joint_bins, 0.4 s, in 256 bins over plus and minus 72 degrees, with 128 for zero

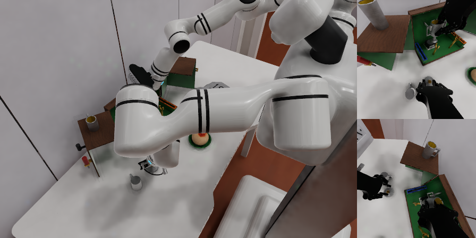R joints 102 115 7 24 -66 39 -21, 484 97 130, 38 25 -89, 90 -33 29, 19. L joints -63 -69 18 -99 6 24 61, 350 211 44, 39 -22 -89, -51 -86 -1, 30. Camera 6 583 849, 34 -56 -76, -85 -53 0

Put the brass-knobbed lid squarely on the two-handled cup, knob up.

127 103 123 168 123 115 143 91 129 124 127 134 128 126 128 18
